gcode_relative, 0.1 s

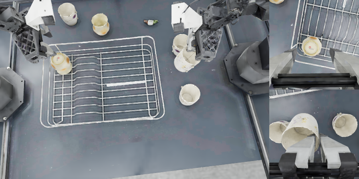R 35 -206 169, 4 26 -96, 99 -14 0, 5. L 84 220 189, 10 -36 -93, -98 -18 -4, 61. Camera -298 -9 794, 33 -2 -94, -11 -99 -2

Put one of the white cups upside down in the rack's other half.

T1 G91 G1 X-0.5 Y3.3 Z9.2 A3.9 B-0.5 C0.3 S0.0
T2 G91 G1 X-5.5 Y-5.7 Z6.9 A-3.9 B-0.6 C-0.9 S62.2
